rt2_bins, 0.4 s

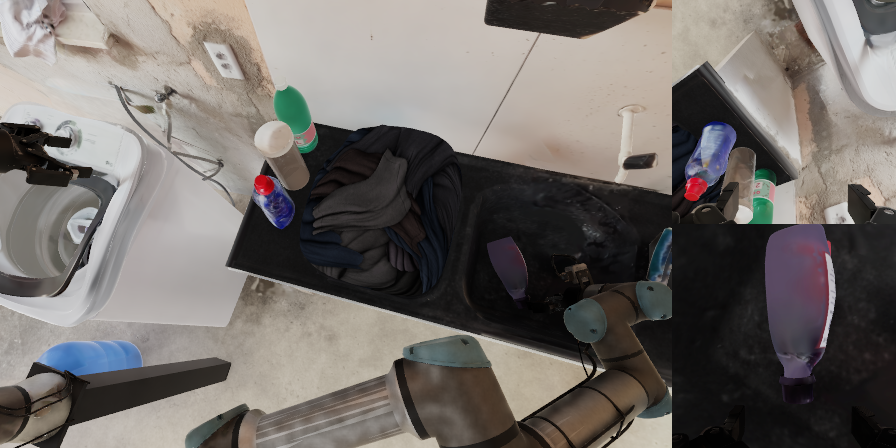R 600 -846 -108, -1 29 -96, 49 -83 -26, 87. L 550 210 409, 43 -26 -87, 53 85 1, 88. Camera 389 -446 960, 26 20 -94, 28 -95 -13

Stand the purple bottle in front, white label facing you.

0 131 139 89 130 123 130 0 128 128 128 128 128 128 1
